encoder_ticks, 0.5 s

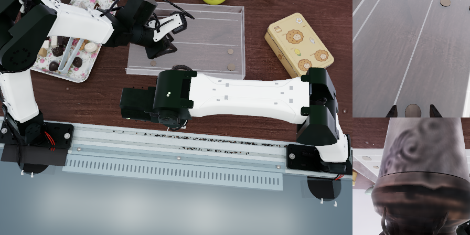R joints 88 125 114 -83 47 -90, 140 5 159, 72 -8 -69, 4 100 -7, 23. L joints -42 112 59 5 19 19, 311 49 27, 25 -65 -72, -93 -37 1, 34. Camera -166 5 817, 30 1 -95, 9 -100 2
3052,3467,3344,1105,2578,1020,23,1565,3324,2714,2100,2259,2266,34

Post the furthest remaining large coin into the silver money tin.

3060,3450,3355,1116,2567,1021,18,1565,3324,2714,2099,2259,2266,35
